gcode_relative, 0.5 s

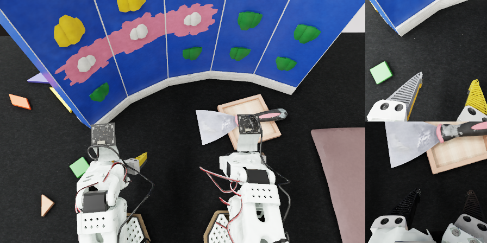R 142 -134 50, 47 -2 -88, 2 -100 3, 57. L 133 114 69, 61 5 -79, 6 -100 -2, 56. Camera -12 3 573, 42 -3 -91, -1 -100 2

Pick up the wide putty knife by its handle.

T1 G91 G1 X25.0 Y-8.5 Z4.0 A6.5 B6.2 C-16.8 S43.7
T2 G91 G1 X9.5 Y8.5 Z36.7 A0.4 B-5.3 C3.1 S0.0
